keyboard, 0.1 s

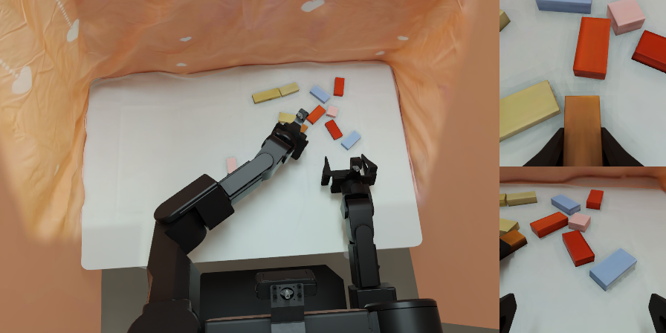R 255 1143 376, -6 37 93, 100 -1 7, 99. L 130 1180 471, 41 71 57, 81 0 -59, 27. Camera 1198, -1 95 30, 100 1 0

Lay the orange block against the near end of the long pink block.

L> r5 s1 x10
